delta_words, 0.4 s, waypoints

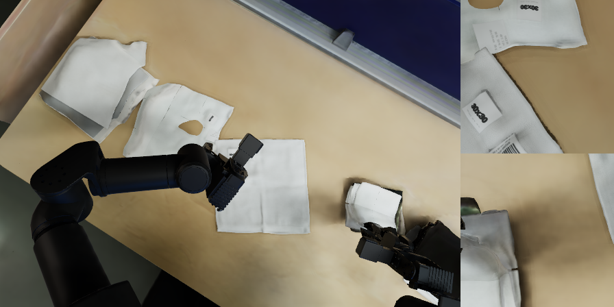R 408 923 -106, -9 96 28, 33 -23 92, 9. L -18 924 108, -3 91 41, 80 27 -54, 102. Camera 1015, 0 99 12, 100 0 0

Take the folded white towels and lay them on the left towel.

R right 7 up 92 away 32 tipaway 1 ccw 1 close 9 L right 60 up 32 near 46 tipaway 11 cw 21 tipright 10 open 4
